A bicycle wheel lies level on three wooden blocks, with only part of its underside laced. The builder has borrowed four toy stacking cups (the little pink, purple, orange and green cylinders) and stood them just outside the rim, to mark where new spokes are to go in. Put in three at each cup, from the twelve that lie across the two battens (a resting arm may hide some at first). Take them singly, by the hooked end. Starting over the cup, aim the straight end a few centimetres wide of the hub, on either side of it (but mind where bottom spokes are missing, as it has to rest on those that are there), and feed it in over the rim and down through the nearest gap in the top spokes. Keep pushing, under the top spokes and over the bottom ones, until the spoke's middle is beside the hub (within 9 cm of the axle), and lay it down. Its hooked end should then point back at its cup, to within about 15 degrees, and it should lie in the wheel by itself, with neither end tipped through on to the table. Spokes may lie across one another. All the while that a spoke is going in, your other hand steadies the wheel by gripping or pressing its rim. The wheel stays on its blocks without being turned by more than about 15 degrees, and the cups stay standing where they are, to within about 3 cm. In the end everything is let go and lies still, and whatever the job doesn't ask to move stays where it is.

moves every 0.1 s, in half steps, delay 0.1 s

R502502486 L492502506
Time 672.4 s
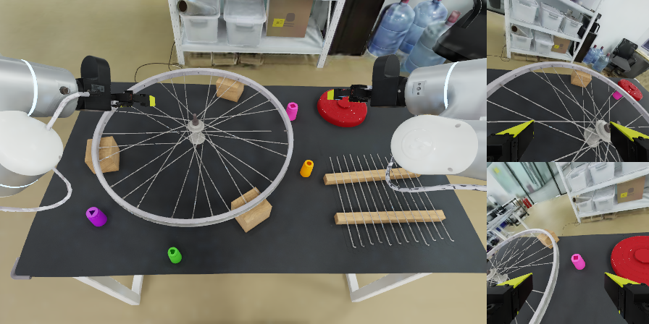C555 R569628396447563557585539536085e639536267 L438630387550565557586460469085e355551259

R503502470 L483504511
R503506447499502498500 L471508519497500504500
R505510433497502495500 L465508524496500506500
R504518422494502492493 L459506529496500511493
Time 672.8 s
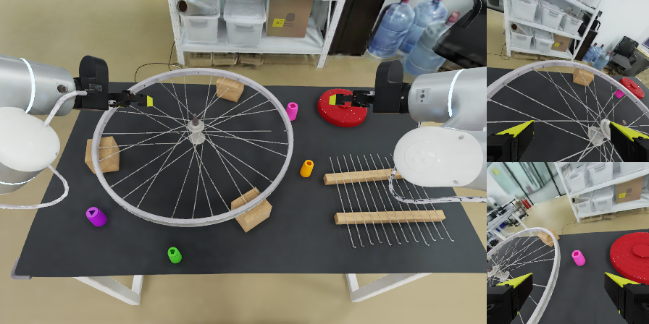C555 R570629388448563557585538535085e638533263 L434632389550567555587461469085e355551259

R507516423494504492493 L460506527495502513493
R507518423495504489491 L458506528495502516489
R507520423494506487494 L455506531494502519492
R505522424493508486491 L455508531493502521489
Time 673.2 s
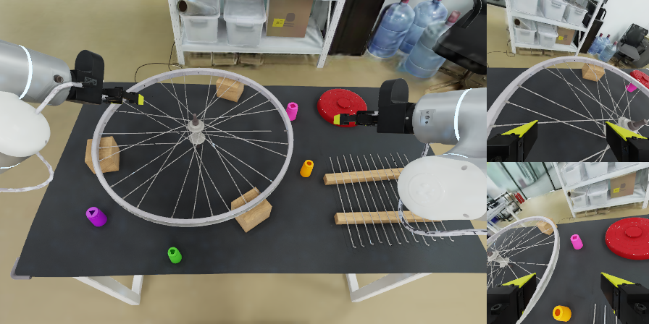C555 R572632374454568557589534530074e629524256 L428635393544575550589469468073e358548260

R503524425492506484493 L455506531493502521492
R503526425491506482489 L455506531493502521489
R504524427491508482492 L455508531493502521492
R504526427491508482489 L460508531493504521489
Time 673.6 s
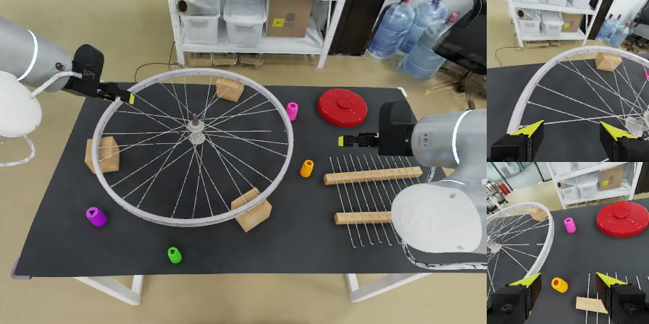C555 R573637360465576555594527523061e613515250 L420638397534584543592480467059e363546263

R505526428491508482492 L461510530493504521492
R505530428490508480489 L461508530495502521490
R504528431492506479492 L462510528494502519493
R502530432493504481489 L464514527493502517491
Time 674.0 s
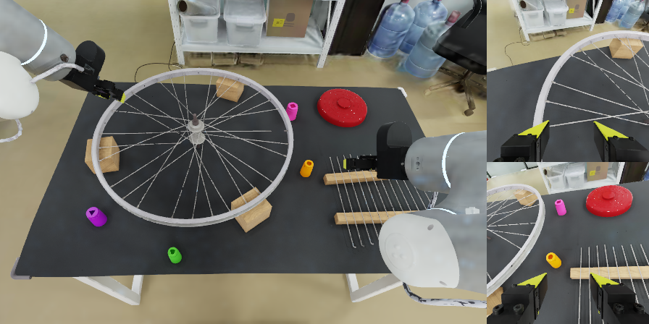C555 R576643346478583552598517513047e594511244 L413641401523590537593491465047e367546267

R492526435494504483492 L465516528493502517493
R491526437494504483490 L467518528495502513493
R492526439496502482494 L468520529497502513500
R495530440495500485493 L470528524497502508500
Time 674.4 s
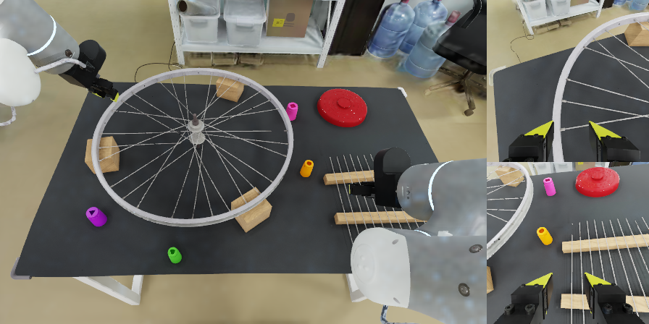C555 R577649333489587549599509507034e575510237 L407645406514593533593498464038e370547272

R497532439495500485495 L474532524498500505500
R498532443496502488494 L483528515
R497530448497500490500 L491522509
R497522466497498495500 L496512504
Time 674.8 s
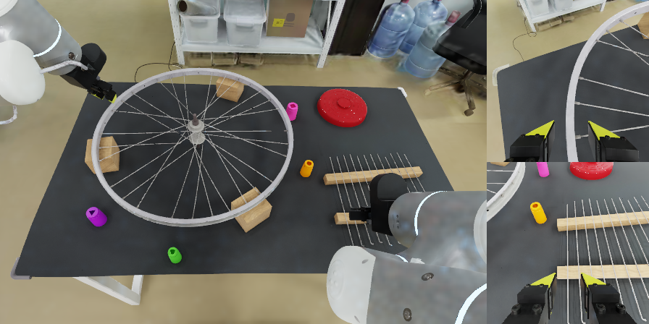C555 R577656321496589546600502504027e562512233 L404649409512594532593500464038e371550275

R497518472 L495506503
R500520473e489506505 L496502502
R498520474e488506508
R496514487
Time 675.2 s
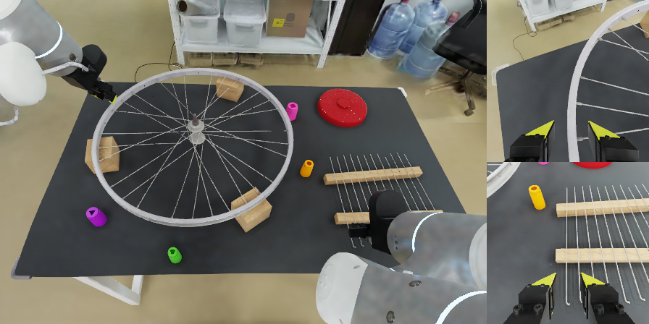C555 R577659315497589545600501505027e559513233 L403650409512594532593500464038e372551276

R498512487
R498512487e490504503
R499508489e487504495
R498500501
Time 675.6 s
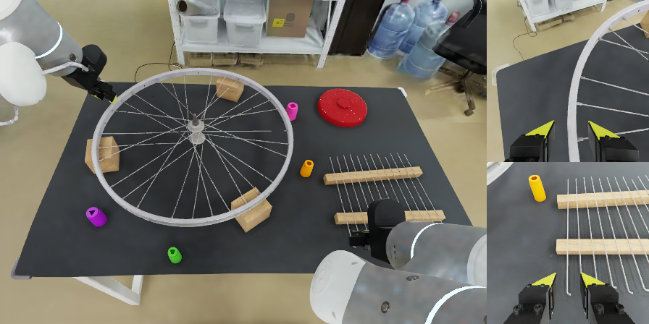C555 R577662312497589545600501506027e559514234 L403650409512594532593500464038e372551276

R498504496
R499508494
R500508491e493504504
R498508492e490504498
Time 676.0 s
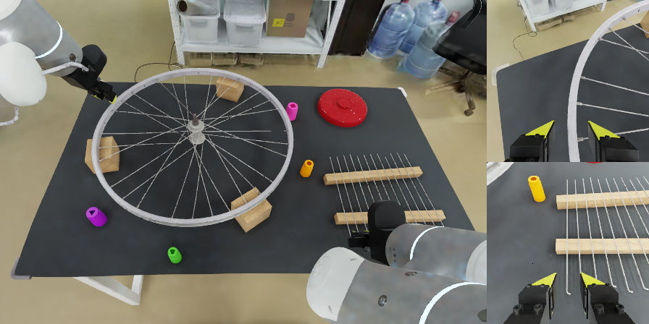C555 R577663310497589545600501506027e559514235 L403650409512594532593500464038e372551276

hold
hold
hold
hold
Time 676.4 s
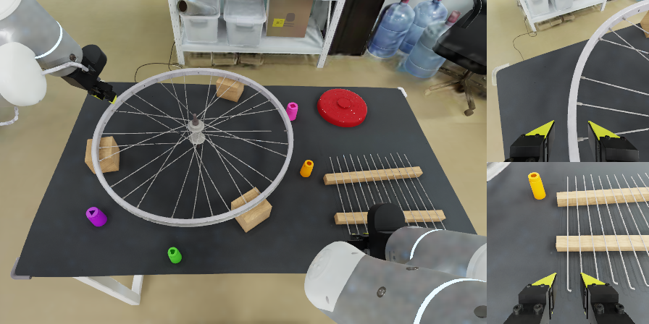C555 R577663311497589545600501505027e555515232 L403650409512594532593500464038e372551276

hold
R500504504483500497494e435518450 L503518505
R498508510469500495494e408528432 L506534513
R518496513471500490491 L510546511499502498492
R516498510470504493493 L510544511499502498492
R512506510473504495492e461520506 L506532508500500500489
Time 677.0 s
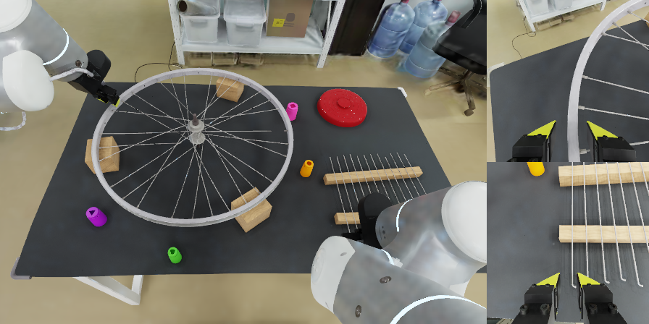C555 R576666310499598520600500506016e545518227 L404657411513594532593500464031e372554279

R506514513479502497495 L506518508500500500493
R506518513490502498500 L504508504500500500472
R504520509 L501502502500500500475
R504522498e476518519 L500500500500500500486
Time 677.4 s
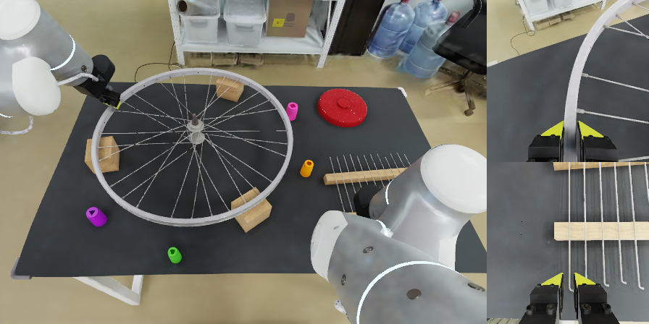C555 R577669312500599511600500505012e540521229 L405660412512594532593500464014e373556281

R502518499e470520512 L500500500500500500486
R504512504 L500500500500500500486
R503512501
R502510499
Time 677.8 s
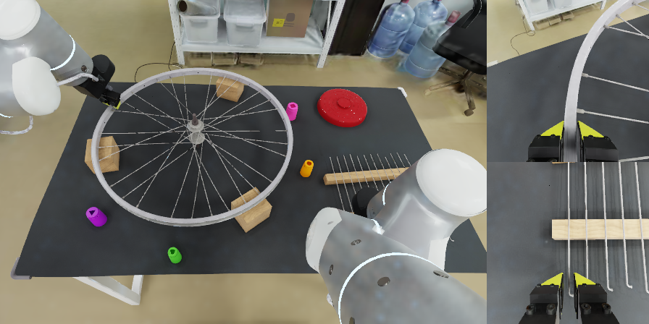C555 R577672312500599511600500505012e537523232 L405660412512594532593500464014e373556281

R501508497e481512503
R500506500e478514500
R504500503499500498488
R500500500500500500500
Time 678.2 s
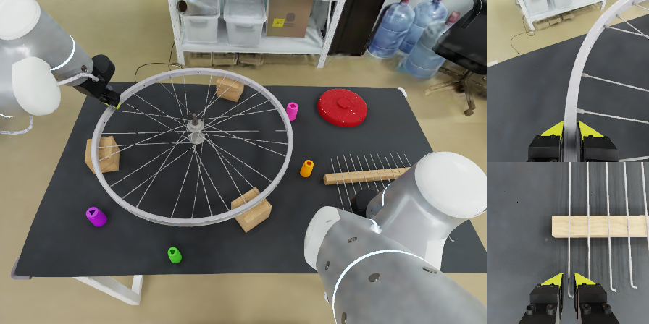C555 R577673312499599510600500505004e536524232 L405660412513594532593500464014e372556281

R500500500500500500508
R503500501500500500508
R504502500500500500506
hold
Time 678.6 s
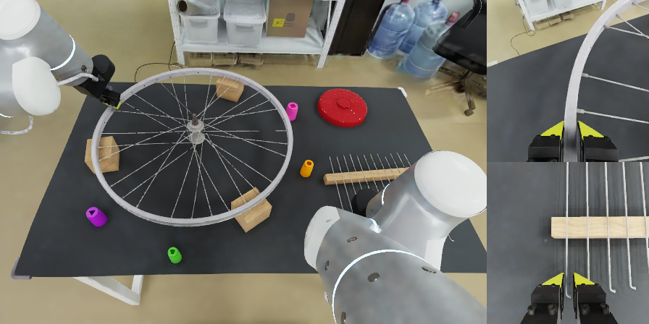C555 R577673312499599511600500506011e536524233 L405660412513594532593500464014e372556281

hold
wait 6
R496500500499502507500
R491498500499502516500
R494498501499502512489
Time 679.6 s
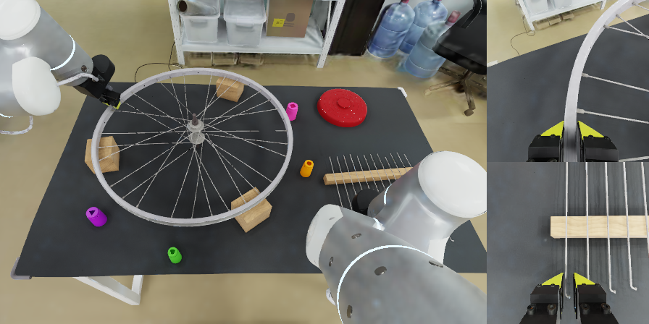C555 R576673312495599510600504506011e538523234 L405660412513594532593500464014e372556281

R496498502498502505489e499500498
Re488506493
R503496505
R502496504
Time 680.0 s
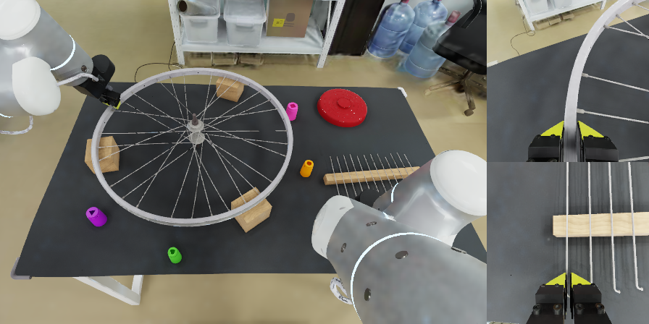C555 R576673311492599509600507505004e540522235 L405660412513594532593500464014e372556281

hold
hold
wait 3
R498488501502500508497
R496476502501502515497
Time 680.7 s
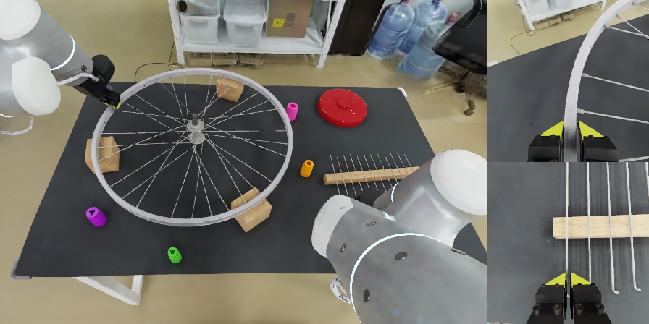C555 R576672312491599510600508506004e543520234 L405660412513594532593500464014e372556281

R495458507500504527497
R494446514499502534497
R488444535500504540497e612456505
R482446554502504544497e614466522
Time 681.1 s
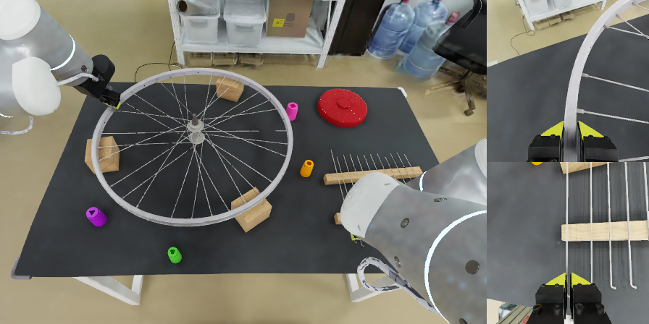C555 R574664313471596507596528506004e559514235 L405660412513594532593500464014e372556281

R483452569502506539497
R482460571499506538497
R482466571500502536497
R485468572502502535497
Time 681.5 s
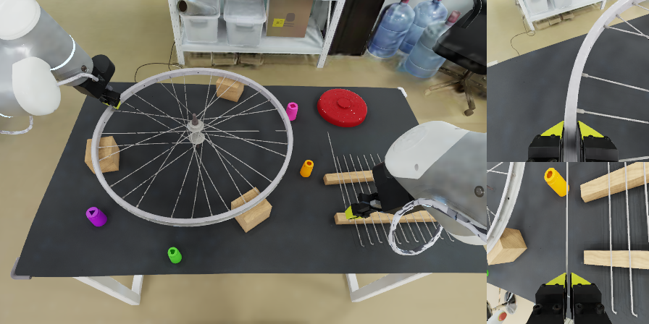C555 R570655326448585507586551505004e578510241 L405660412513594532593500464014e372556281

R483468569500504531497
R481468570499504530497
R481466570500500527497e586516542
R483468569499500525497e582520540
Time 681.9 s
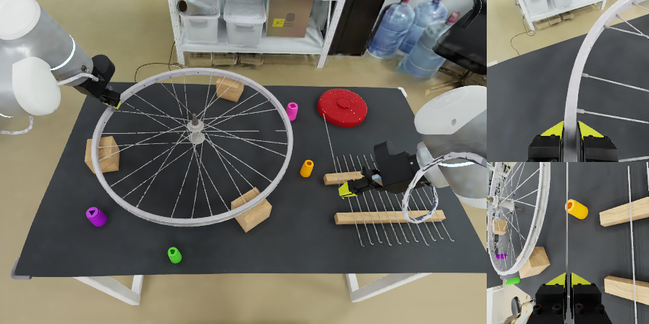C555 R566649338433574507574567503004e593512249 L405660412513594532593500464014e372556281

R481468565500502522497
R483472560502502517497
R488480544502500513497
R491484536500500509497
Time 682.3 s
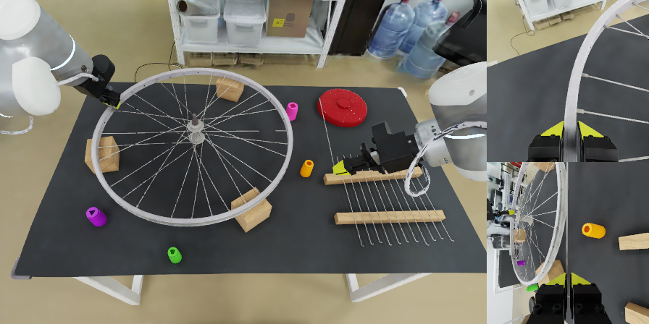C555 R562644349425565507566575503004e602515255 L405660412513594532593500464014e372556281

R494486532499500507497
R494488528
R495490522502502504497
R495492518
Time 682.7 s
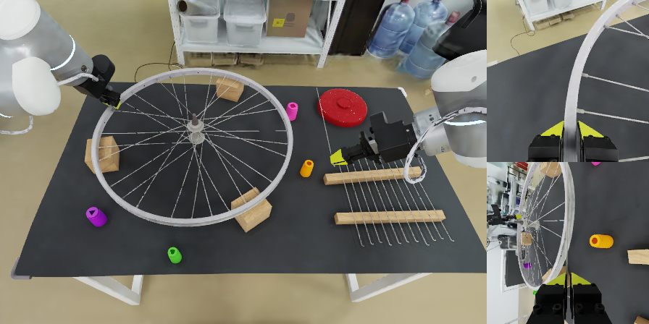C555 R561641354422563507563578503004e604516258 L405660412513594532593500464014e372556281

R495496513499500503497
R496498511
R498498510
R496496511
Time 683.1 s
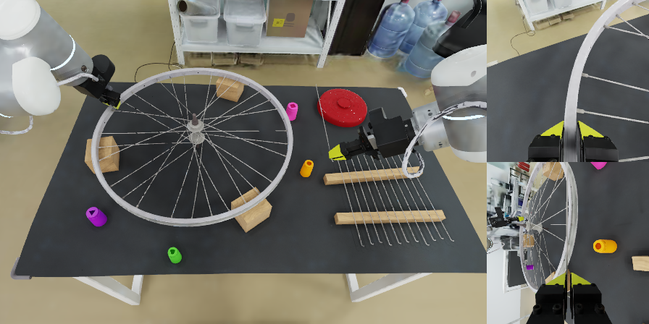C555 R561640356422562507562578503004e604517259 L405660412513594532593500464014e372556281

R496496511
R497498508e511504504
R498500505e513504503
hold
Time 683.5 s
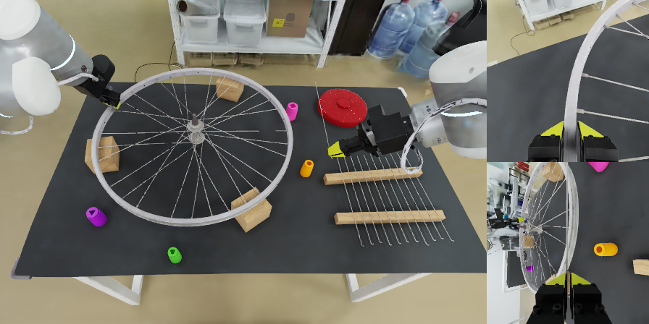C555 R560640358422562507562578503004e604517260 L405660412513594532593500464014e372556281

hold
hold
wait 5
Re532504497
Re562510494
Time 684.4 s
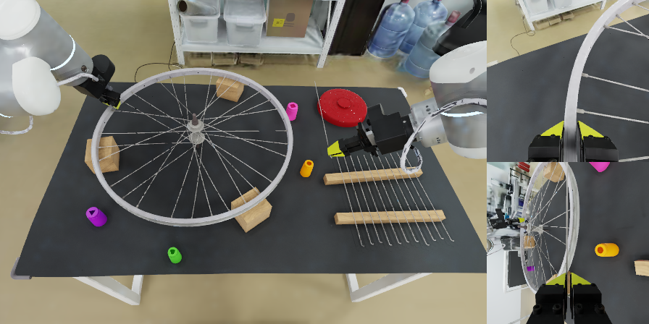C555 R561640359423563508563577503004e608518260 L405660412513594532593500464014e372556281

R493498495e577516493
R495498494e581520491
R496498497e585524491
Re589530491
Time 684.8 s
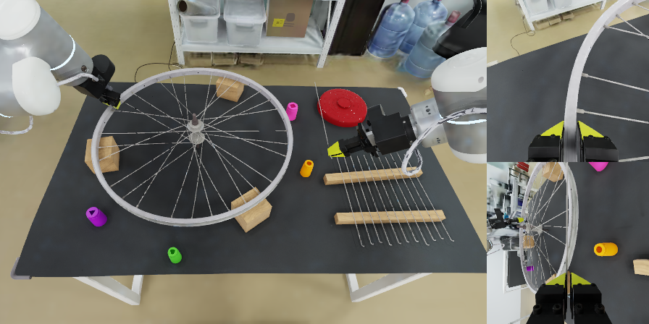C555 R560640358422562507562578502004e619521259 L405660412513594532593500464014e372556281

R498496501e591534490
R501494502e593538490
R502492504e592544488
R503492505e592548488
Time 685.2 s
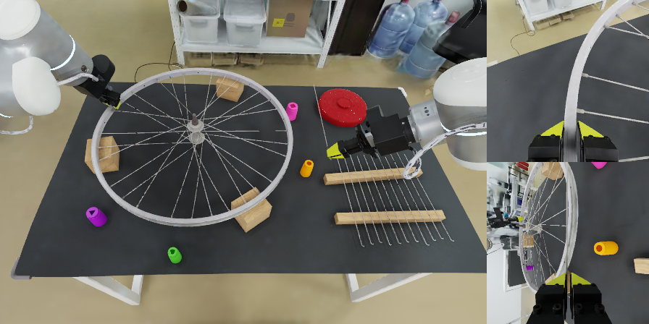C555 R560641357422562506562578502004e632526258 L405660412513594532593500464014e372556281

R502490504e589552487
R502490504e587554486
R503490505e584558485
R505490506e584564485
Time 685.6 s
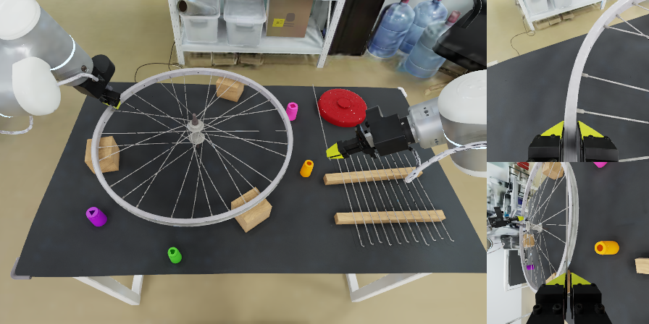C555 R559641357421562506562579503004e643533257 L405660412513594532593500464014e372556281

R505490506e589570485
R505488506e592580483
R503488505e597590483
R504486507e602600481
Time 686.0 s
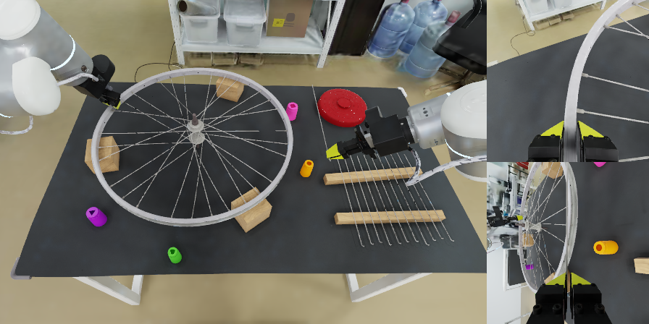C555 R560642357422562505562578503004e651539257 L405660412513594532593500464014e372556281

R504484507e606610479
R502480508504504503497e611620476
R503476510504506504497e616632474
R506470513505506506497e619642470
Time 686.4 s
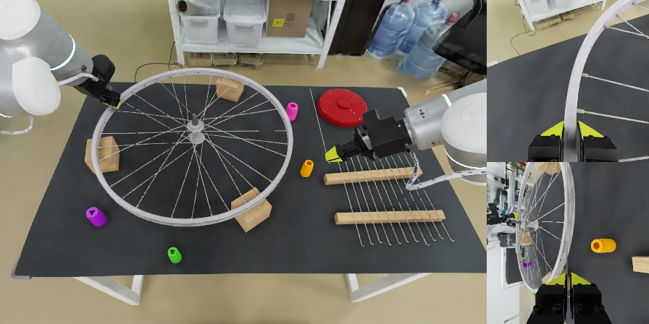C555 R559644356423564503564577503004e658546257 L405660412513594532593500464014e372556281

R507464514505508506497e622654466
R511458517508508507497e624664461
R512452521509510509497e624674457
R517446525509512509497e622682453
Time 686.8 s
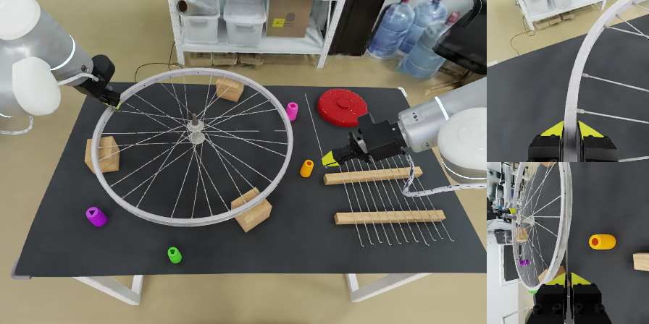C555 R557647354424565500565576503004e664556258 L405660412513594532593500464014e372556281

R520440528510514511497e620690449
R527434531510516511497e614696446
R530430534512516512497e608698442
R537428538512518512497e599700440
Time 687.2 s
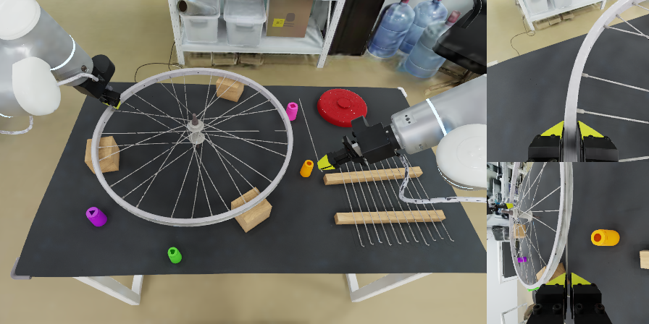C555 R555649353424565497565576504004e672569259 L405660412513594532593500464014e372556281

R543426541512520512497e590698438
R546426544512522512497e579694439
R551428544512522512497e566686440
R553430543511522513497e552664443
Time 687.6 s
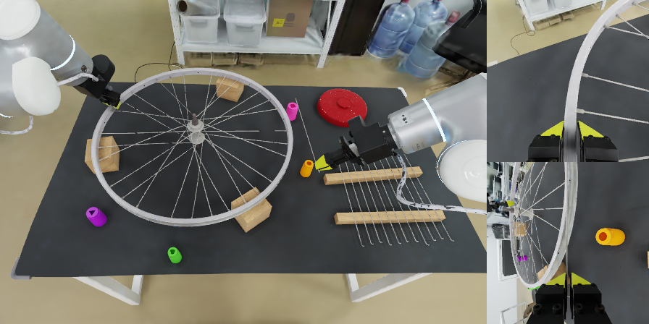C555 R553648353424565497565576506004e679587257 L405660412513594532593500464014e372556281

R552434541511522513497
R548438539508520512497
R548448534507518505497e517532462
R546450535508516503497e516526465
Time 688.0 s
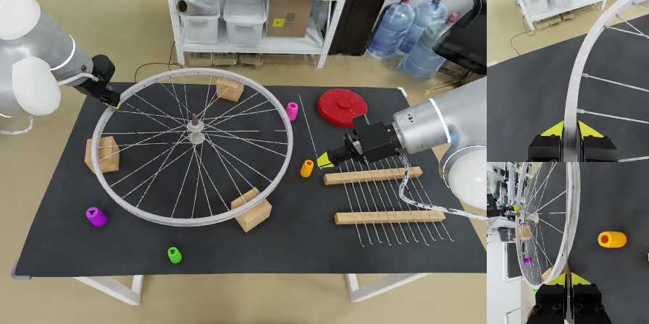C555 R554646353422563499563578504004e682601255 L405660412513594532593500464014e372556281

R546450535509518505497
R547450537509518505497
R548452534508516503497
R537462524507512501497
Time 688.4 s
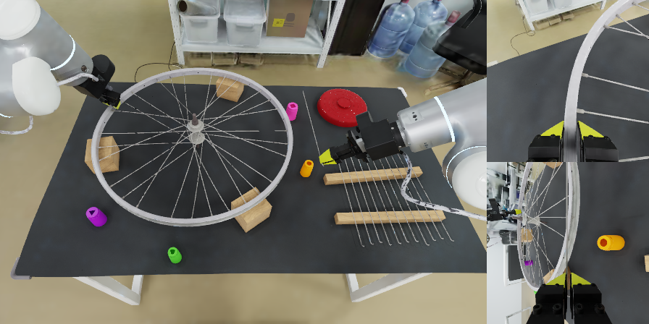C555 R557643356421562503562579503004e683603253 L405660412513594532593500464014e372556281

R521474516505508502497
R510484506
R504492503
R501496502
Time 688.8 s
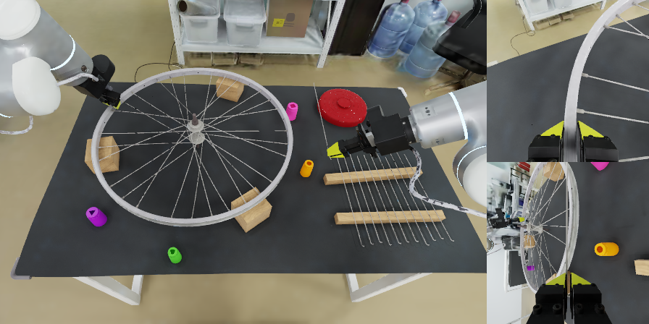C555 R560640358421561507561579503004e684603251 L405660412513594532593500464014e372556281

hold
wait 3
R487498497
R472496494
R448494486
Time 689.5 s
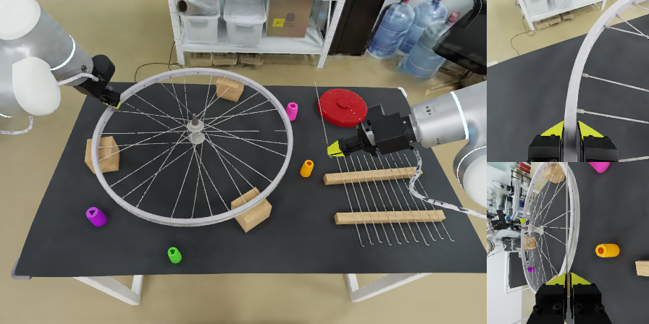C555 R558639358421561508561579502004e683603252 L405660412513594532593500464014e372556281

R432494480
R426494476
R425494475
R423494476
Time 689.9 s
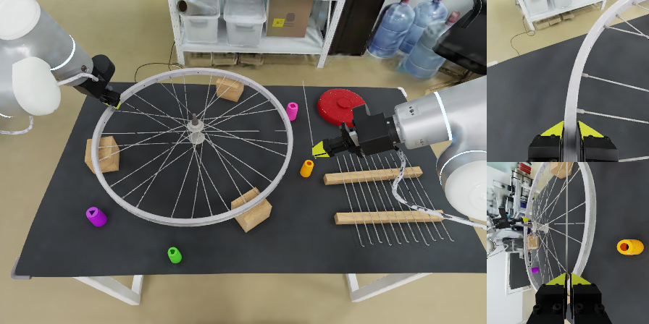C555 R546637355421561508561579502004e681602258 L405660412513594532593500464014e372556281

R423496476499498498497
R425496475498498496497
R425496475499498494497
R424494477498500492497
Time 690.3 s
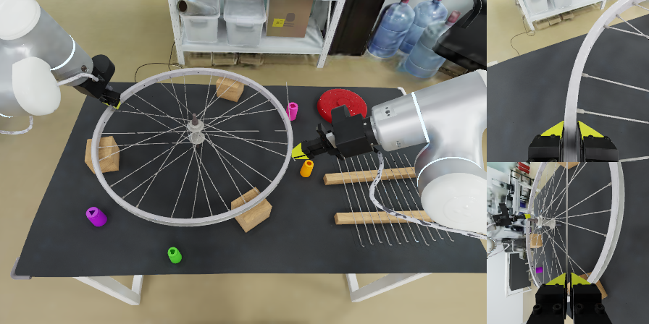C555 R532635352422562509562578500004e677600265 L405660412513594532593500464014e372556281

R426496476498502492497
R427496478498502492497
R428498476497502490497
R427498478496504488497
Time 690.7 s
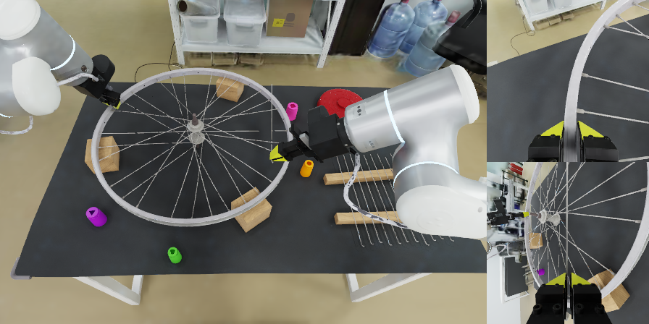C555 R519634348426567510566575494004e670595274 L405660412513594532593500464014e372556281

R426500476496504488497
R427502478496504488497
R428504480496506487497
R426504481496506487497
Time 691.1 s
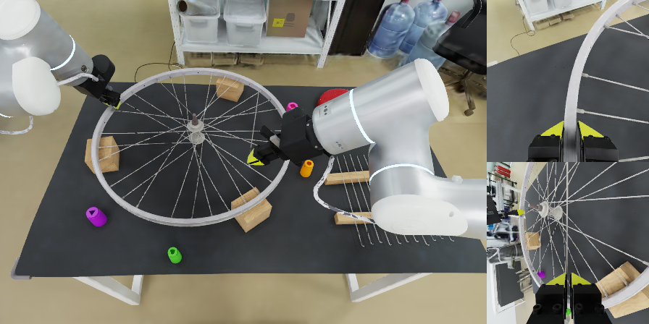C555 R505633345432573512571569486004e661590284 L405660412513594532593500464014e372556281

R424504482497506486497
R424506482496508484497
R426504481495508485497
R424500482495508485497
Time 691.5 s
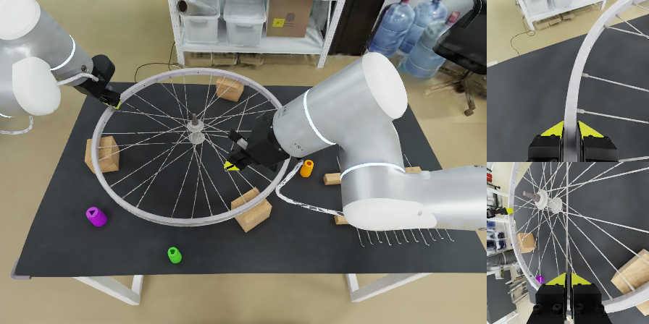C555 R492635341441580513577560477004e649585293 L405660412513594532593500464014e372556281

R425500484495508485497
R422498483496508487497
R422500483495510485497
R423502480495510485497
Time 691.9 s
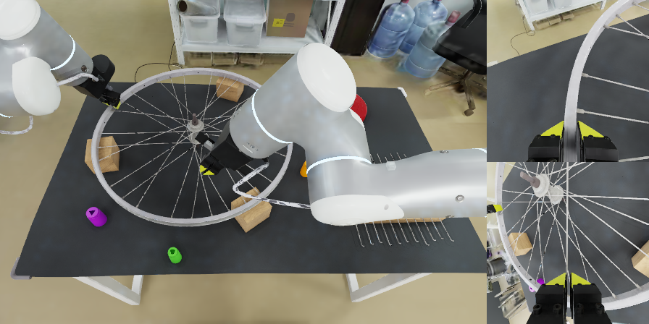C555 R479636338452587513580550467004e634580301 L405660412513594532593500464014e372556281

R421498481495508485497
R421498481495508485497
R420496484495510485497
R421498481495510485497
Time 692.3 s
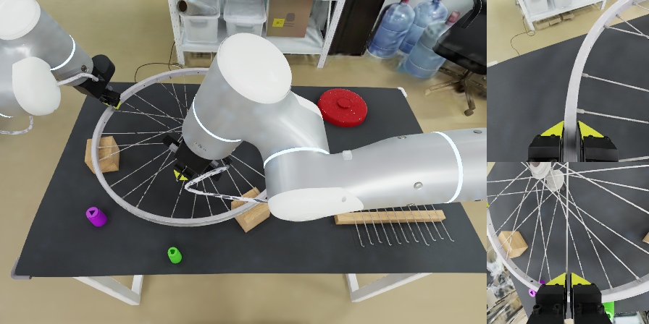C555 R466637334463592512582539457004e616575306 L405660412513594532593500464014e372556281

R420498482496510487497
R420498482496510487497
R422500483496510487497
R420500484496508487497
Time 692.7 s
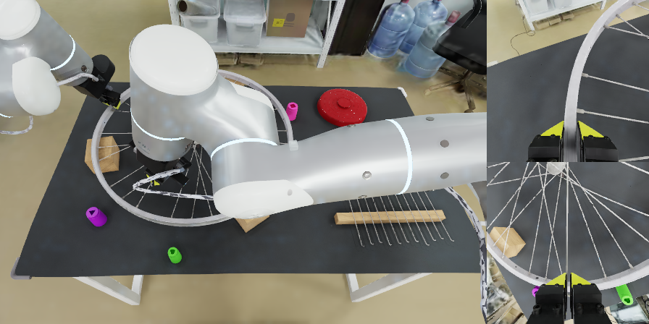C555 R452637331473596511581528448004e597571308 L405660412513594532593500464014e372556281

R422500483496508487497
R420500484496510488497
R420500482496508488497
R422502483495508489497
